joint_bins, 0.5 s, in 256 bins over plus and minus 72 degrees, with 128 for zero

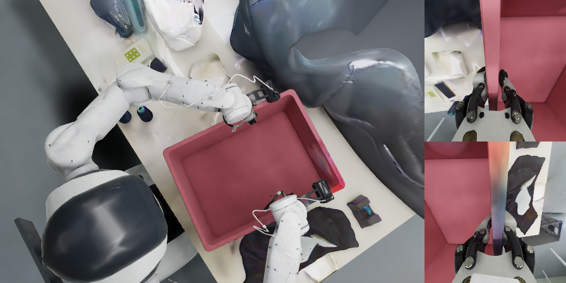R joints 9 -44 2 -96 -9 55 78, 511 -232 320, 35 -7 -93, -9 -99 4, 11. L joints 16 -65 -31 -83 33 41 -86, 546 117 305, 35 -8 -93, -9 -99 5, 11. Camera 289 -59 1477, 7 14 -99, 86 -51 -1

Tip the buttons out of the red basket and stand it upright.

123 115 125 138 136 128 121 0 127 140 138 126 115 129 135 0
